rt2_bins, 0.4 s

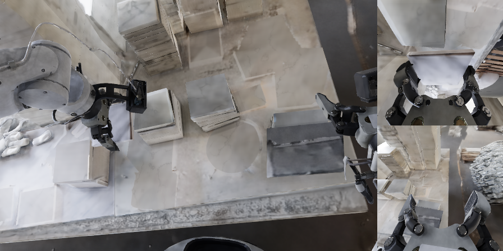R 452 -343 241, 93 26 -27, 27 -96 -1, 120. L 422 160 129, 0 -1 -100, -98 -19 0, 111. Camera 193 -213 732, 34 28 -90, 9 -96 -26

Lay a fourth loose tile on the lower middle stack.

0 128 128 128 128 128 128 0 149 97 128 129 129 132 85
